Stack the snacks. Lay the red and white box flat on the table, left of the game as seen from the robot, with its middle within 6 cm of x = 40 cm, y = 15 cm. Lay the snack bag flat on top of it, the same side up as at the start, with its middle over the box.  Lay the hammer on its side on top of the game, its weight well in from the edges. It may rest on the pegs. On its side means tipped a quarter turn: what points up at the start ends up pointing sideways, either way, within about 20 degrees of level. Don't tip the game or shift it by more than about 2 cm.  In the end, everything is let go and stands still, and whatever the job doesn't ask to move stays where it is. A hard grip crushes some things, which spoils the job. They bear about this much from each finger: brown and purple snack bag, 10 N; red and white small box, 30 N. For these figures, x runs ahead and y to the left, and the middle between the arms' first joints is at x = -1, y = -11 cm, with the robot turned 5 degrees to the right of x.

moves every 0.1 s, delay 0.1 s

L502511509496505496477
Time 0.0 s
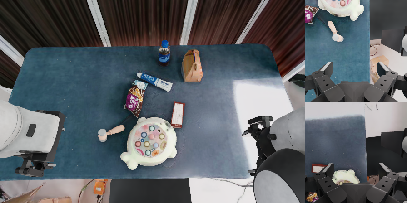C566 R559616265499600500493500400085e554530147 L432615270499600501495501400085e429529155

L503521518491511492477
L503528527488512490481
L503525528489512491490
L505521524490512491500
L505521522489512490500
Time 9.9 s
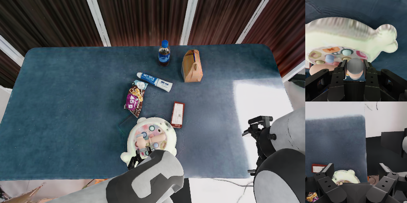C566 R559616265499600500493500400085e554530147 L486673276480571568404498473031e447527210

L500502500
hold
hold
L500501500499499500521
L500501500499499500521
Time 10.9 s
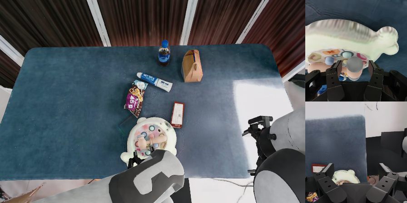C566 R559616265499600500493500400085e554530147 L486674276479571568404498473052e446527208

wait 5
L501491496
L503482492
L508466487496503500520
L510458483491505499520
L516466500488506499517
L519481516488507500508
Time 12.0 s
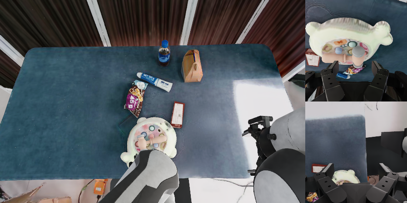C566 R559616265499600500493500400085e554530147 L491660272483576563402497478068e445524193

L520495521487505500500
L520500524488505499500
L519502526490506499500
L519510528489506499500
L511507520493504499500
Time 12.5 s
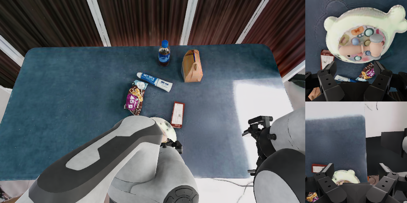C566 R559616265499600500493500400085e554530147 L502659285491589545401494491072e444525202

L512503519493504499500
L517504519492506500500
L521507530489506499500
L511506522493503500500
L511504519493503499500
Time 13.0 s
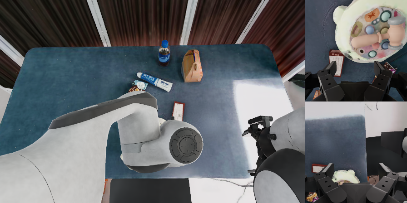C566 R559616265499600500493500400085e554530147 L509662297495595532400495500072e445531219

L517503520491505500500
L522507531488506499500
L512505522493504499500
L512504518494504499500
L514504517493505500500
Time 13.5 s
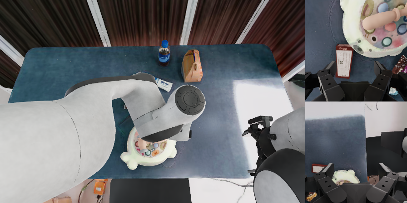C566 R559616265499600500493500400085e554530147 L516665306498598519401496510072e445539234

L517506525491504499500
L512507523492504499500
L506501509496502500500
L505501506497501500500
L505504507497502500500
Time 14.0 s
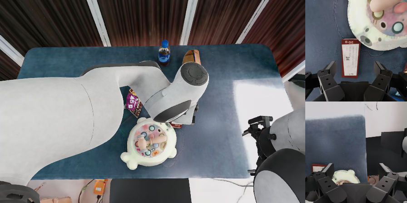C566 R559616265499600500493500400085e554530147 L522668314499600508401498515072e445547243

L505507510496502499500
L505506509497502499500
L504503505
L504502505498501500500
L503502506
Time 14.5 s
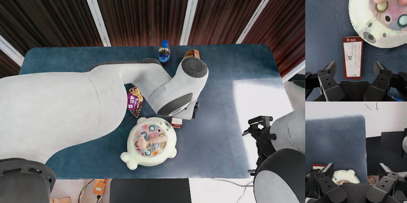C566 R559616265499600500493500400085e554530147 L524672317499600502402499519072e446551248

L503503507498501500500
L502502505
L502500503
L501498502
L500497502
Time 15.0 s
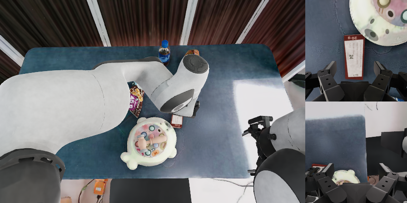C566 R559616265499600500493500400085e554530147 L525674318499600500402499520072e447554250

L499497502
L499498502
L499498501
hold
hold
hold
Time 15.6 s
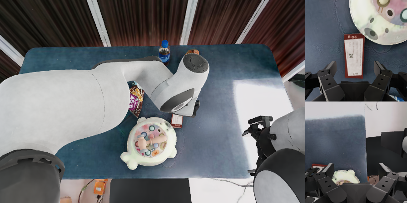C566 R559616265499600500493500400085e554530147 L525673319499600500402499520072e447555250

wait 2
L502514500
L504528500499501499500
L504534502
L503529504
L501516504
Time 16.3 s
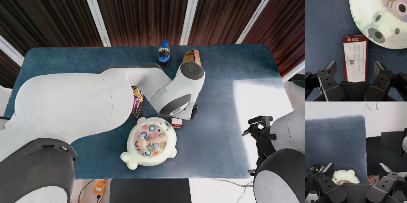C566 R559616265499600500493500400085e554530147 L525684319501600499402501521072e448559253

L502512501
L502508501501500501472
L501504503501500501472
L501500503501499500476
L501500502501499500485
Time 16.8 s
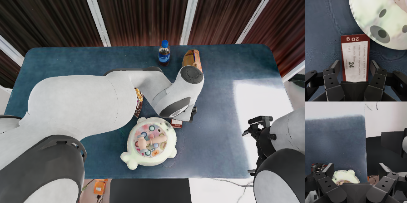C566 R559616265499600500493500400085e554530147 L526687319500600499402500520050e449561254

L500501501500500500494
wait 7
L500493500
L500485500
L500473500
L500467498
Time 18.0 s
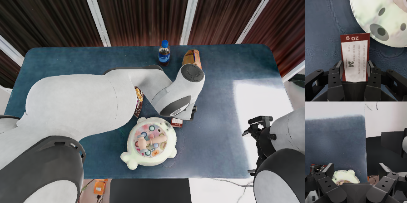C566 R559616265499600500493500400085e554530147 L526683320500600500402500520044e449560253

L499479497
L499494497
L500503497
hold
L500497500
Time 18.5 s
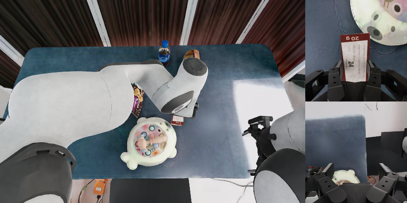C566 R559616265499600500493500400085e554530147 L526678319500600499402500520044e448557251

L500497499
L500498499
hold
hold
hold
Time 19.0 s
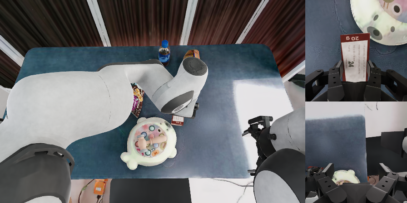C566 R559616265499600500493500400085e554530147 L526678319500600499402500520044e447555250

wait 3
L495482498
L489464496
L478450493
L472452489
L470470487
L469482488
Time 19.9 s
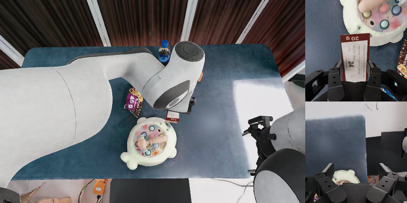C566 R559616265499600500493500400085e554530147 L517658316500600500402500520044e442544241

L470489488
L482492493
L480495492
L476499490
L465500488
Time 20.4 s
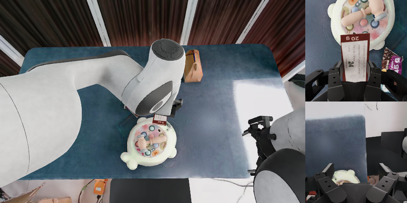C566 R559616265499600500493500400085e554530147 L502654311500600499402500520044e437534229

L477498493
L481499491
L476500489
L464499488
L477498493
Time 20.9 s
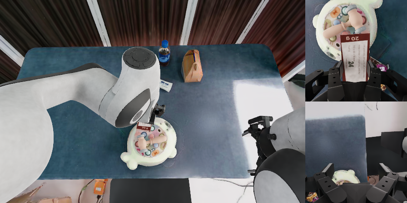C566 R559616265499600500493500400085e554530147 L485653305500600499402500520044e435529219

L482499492
L476500490
L464500489
L477499493
L482499493
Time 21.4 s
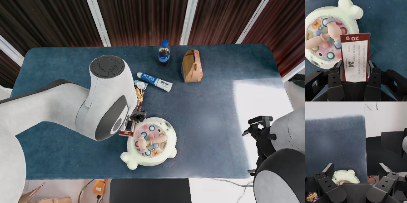C566 R559616265499600500493500400085e554530147 L472653301500600499402500520044e437526209

L476499491
L464499488
L477499492
L481499493
L476499492
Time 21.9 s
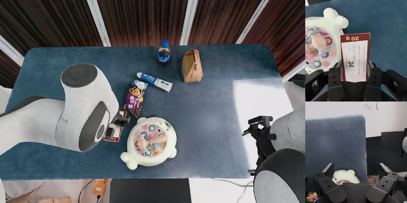C566 R559616265499600500493500400085e554530147 L461653296500600499402500520044e439524201

L465499488
L478499492
L481500493
L475500492
L464499489
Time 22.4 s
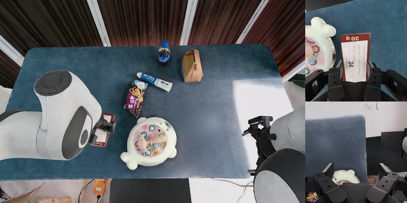C566 R559616265499600500493500400085e554530147 L445653291500600499402500520044e440523195

L477499493
L482503494
L477508492
L466511489
L478506494
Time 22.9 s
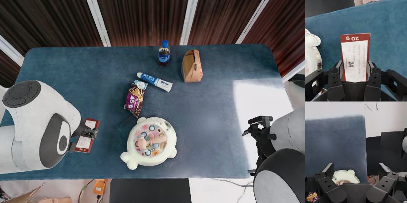C566 R559616265499600500493500400085e554530147 L432655286500600499402500520044e439523193

L489514497
L491525498
L484536496
L488522499
L497519502
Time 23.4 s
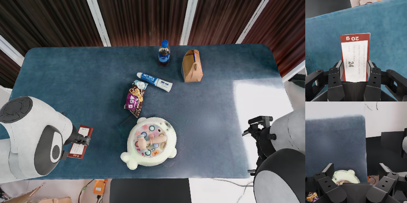C566 R559616265499600500493500400085e554530147 L423668283501600499402501520044e433524202

L502524503
L501533502
L498524502
L498514503
L501512503
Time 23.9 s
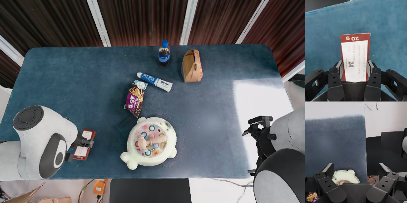C566 R559616265499600500493500400085e554530147 L423678283500600499402501520044e425527213

L502516502
L500513503
L499508503
L501504503
L501505502e502503507
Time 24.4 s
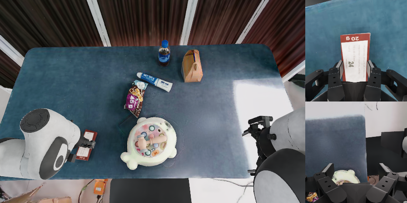C566 R559616265499600500493500400085e554530147 L424684283500600499402500520044e422529219

L500507502
L501509502
L501509503
L499505503
L501502502
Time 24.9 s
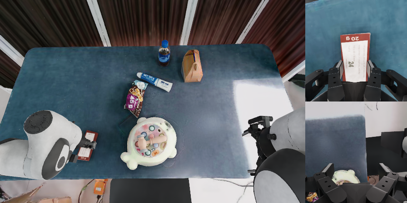C566 R559616265499600500493500400085e554530147 L423687283500600499402500520044e421531222

hold
hold
hold
hold
hold
hold
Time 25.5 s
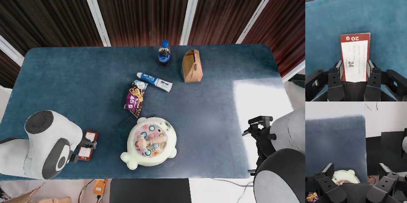C566 R559616265499600500493500400085e554530147 L424687283500600500402500520044e421531222

hold
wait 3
L500500500500500500519
L500500500500500500519
L500500500500500500516
L500500500500500500507
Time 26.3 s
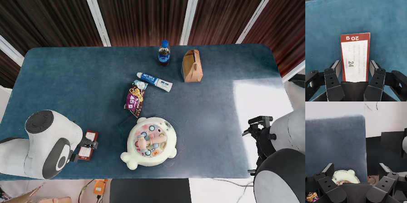C566 R559616265499600500493500400085e554530147 L424687283500600500402500520064e422531222

hold
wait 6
L501490501
L502481502
L512469510500500500521
L522467516500500500521
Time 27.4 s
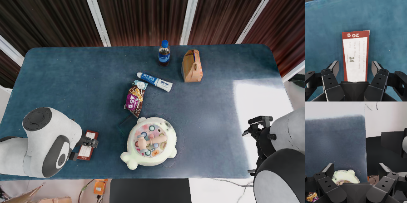C566 R559616265499600500493500400085e554530147 L425680286500600500402500520067e424529219

L530478522499500500518
L528490522499500500509
L525497522
L515498513
L517497514
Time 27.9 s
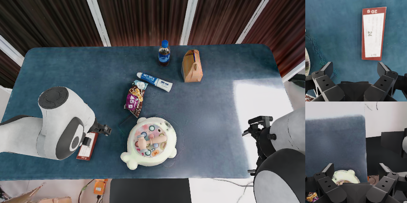C566 R559616265499600500493500400085e554530147 L439674297500600500402500520085e428528218

L521498518
L529499524
L519499515
L515499514
L519498518
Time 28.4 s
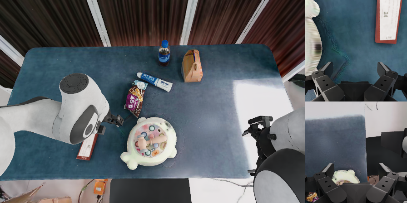C566 R559616265499600500493500400085e554530147 L449673305500600500402500520085e429531224

L529498525
L520499516
L516500514
L517500516500501500500
L524500520
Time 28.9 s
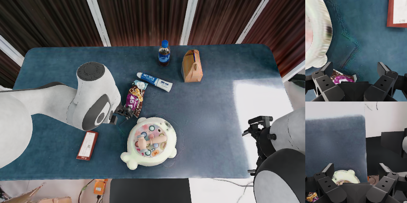C566 R559616265499600500493500400085e554530147 L460673315500600501402500521085e429535230

L519500516
L507500508
L505503506
L506505506
L509506507
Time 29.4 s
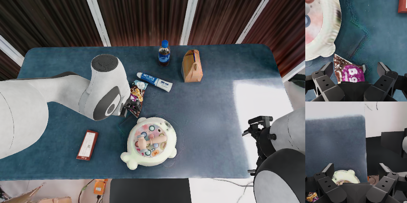C566 R559616265499600500493500400085e554530147 L466673320500600500402500521085e431538235

L507505506
L504503504
L504502504
L505503504
L505503504
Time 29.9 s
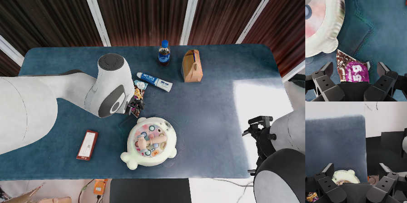C566 R559616265499600500493500400085e554530147 L470676323500600500402500521085e431541239

L504502503
hold
hold
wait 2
L500512501
L501522502
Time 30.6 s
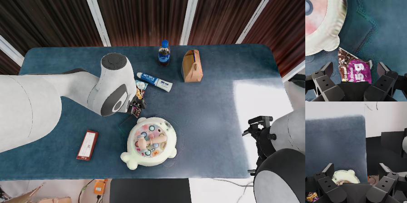C566 R559616265499600500493500400085e554530147 L470677323500600500402500521085e432543241

L502526504
L502518506
L501509507
L502508506
L502510504
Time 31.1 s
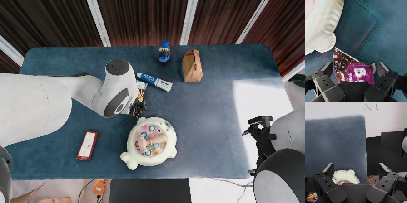C566 R559616265499600500493500400085e554530147 L471686325500600500402500521085e432547246

L501508503
L501506504
L501505504
L502506505
L501506504
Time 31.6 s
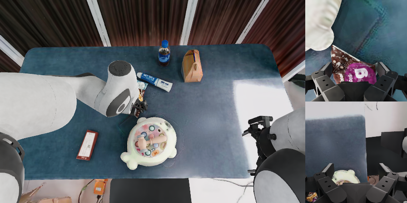C566 R559616265499600500493500400085e554530147 L472690327500600500402500521085e433550249

L500503503
hold
hold
hold
L501500500500500500495
L500500499500500500495
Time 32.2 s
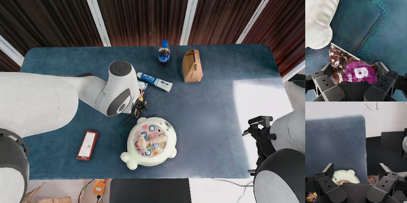C566 R559616265499600500493500400085e554530147 L472691328500600500402500521083e433551250

hold
hold
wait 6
L500492500
L500485500
L501474501
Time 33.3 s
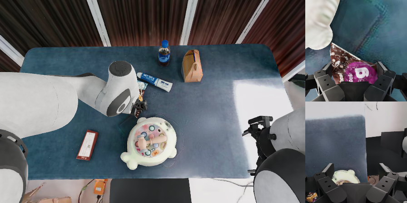C566 R559616265499600500493500400085e554530147 L472690328500600500402500521080e433551249

L502469500
L501481500
L501494499
L501503500
L502501501
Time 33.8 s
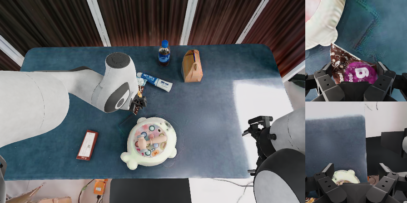C566 R559616265499600500493500400085e554530147 L472681327499600500402500521080e433546244

L501498502
L501498502
L501499501
hold
hold
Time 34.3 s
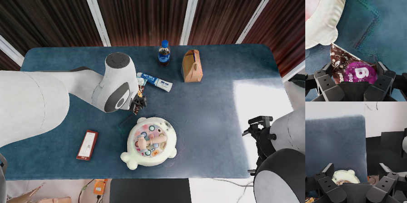C566 R559616265499600500493500400085e554530147 L472681328500600500402500521080e432545243

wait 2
L491494490
L482488480
L482487480
L483491480
L483497477
L477496472
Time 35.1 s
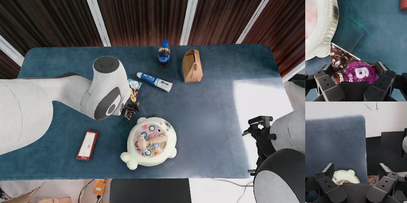C566 R559616265499600500493500400085e554530147 L463677318500600499402500521080e430539236

L485495483
L488498484
L485500479
L474500471
L483498483
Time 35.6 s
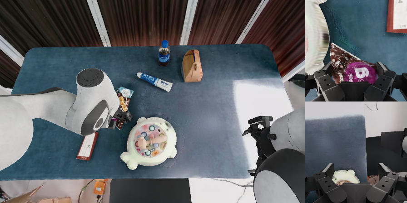C566 R559616265499600500493500400085e554530147 L452676306500600499402500521080e429533228

L488499485
L486500480
L474500471
L483499482
L488499485
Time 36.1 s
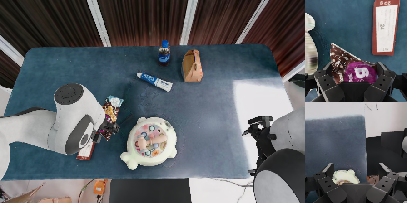C566 R559616265499600500493500400085e554530147 L443676296500600500402500521080e428529219

L486499481
L475499471
L484499482
L488500485
L484501481500499500500
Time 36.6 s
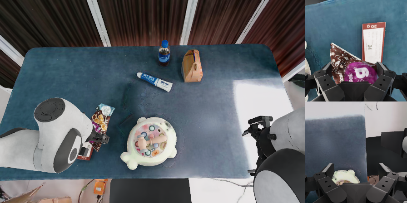C566 R559616265499600500493500400085e554530147 L436675287500600500402500521080e430526211

L474501471
L484499483
L489504486
L486508485
L481510479
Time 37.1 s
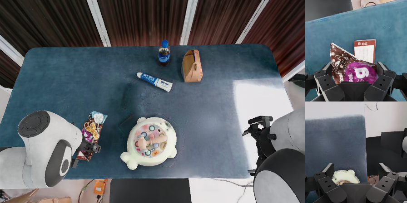C566 R559616265499600500493500400085e554530147 L427677277500600499402500520080e431525207

L487506487
L495507494
L496509496
L494512495
L495510497
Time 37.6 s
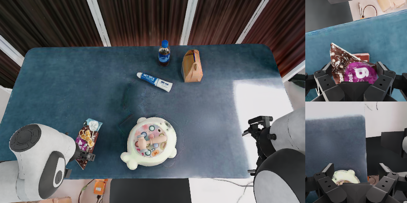C566 R559616265499600500493500400085e554530147 L422682271500600499402500520080e428525209

L497507498
L499507499
L499507499
L500508500
L500507501
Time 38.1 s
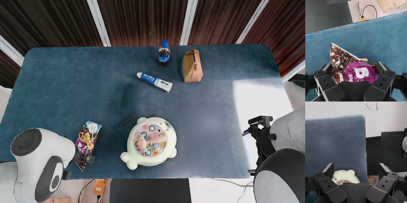C566 R559616265499600500493500400085e554530147 L421685270500600499402500520080e424527213

L500505501
L500502501
hold
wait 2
L500500501500500500505
L500500501500500500505
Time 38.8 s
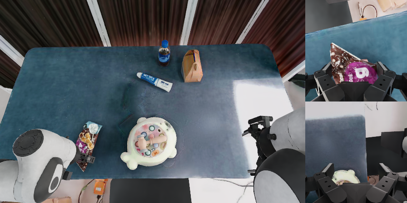C566 R559616265499600500493500400085e554530147 L421686270500600500402500520082e423528215

hold
hold
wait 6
L500492496
L499483493
L497467488
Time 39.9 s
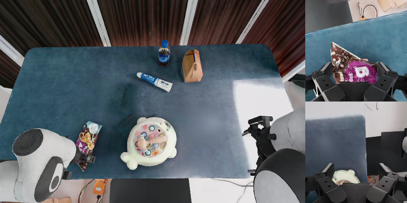C566 R559616265499600500493500400085e554530147 L421684269500600499402500520085e427527208

L497458486
L499450488
L500447490
L499452493e513506432
L499459495e501508446
